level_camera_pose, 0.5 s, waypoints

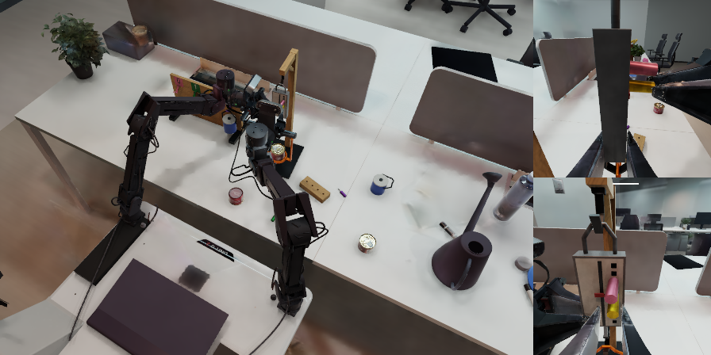R 38 869 914, 38 2 92, 92 -2 -38, 20. L 24 908 968, 92 1 -38, -38 -2 -92, 18. Camera 1189, 0 80 60, 100 0 0
R509717479538502592592498462020 L506727492592501462462498408018

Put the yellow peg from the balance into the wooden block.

R511717482538502593593499462020 L506727492592501461462497408000
